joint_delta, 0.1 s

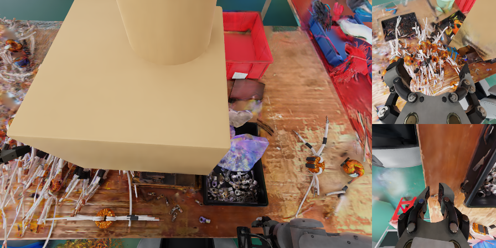R joints -28 -12 -30 -129 -67 -9 44, 119 -248 48, 1 15 -99, 100 -1 1, 21. L joints 103 -54 -145 -120 11 -32 -80, 351 447 393, 75 -31 -59, -37 -93 2, 121. Camera 197 24 802, 42 -1 -91, 0 -100 1

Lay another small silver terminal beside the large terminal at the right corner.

R490448510492533553531499
